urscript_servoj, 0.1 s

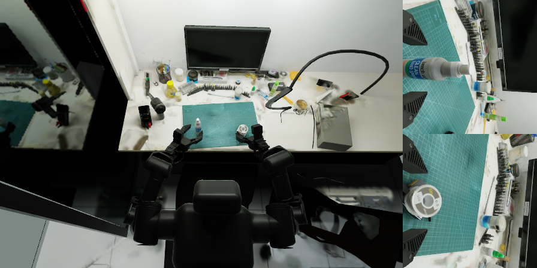R joints -10 -26 2 -124 -39 69 -6, 561 -200 61, 76 26 -59, 32 -95 -1, 86. L joints -8 22 -12 -119 20 46 -9, 561 85 72, 80 -47 -37, -50 -86 0, 73. Camera -98 38 1277, 46 1 -89, 2 -100 0
servoj([-0.1772, -0.4524, 0.0402, -2.1690, -0.6767, 1.2066, -0.1130]) # right
rq_move(52) # right
servoj([-0.1348, 0.3822, -0.2159, -2.0839, 0.3538, 0.8099, -0.1657]) # left
rq_move(83) # left

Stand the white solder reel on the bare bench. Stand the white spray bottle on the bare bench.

servoj([-0.2121, -0.4468, 0.0951, -2.0912, -0.6426, 1.1519, -0.1023]) # right
rq_move(146) # right
servoj([-0.1923, 0.3603, -0.2550, -1.9924, 0.3344, 0.7731, -0.1764]) # left
rq_move(178) # left
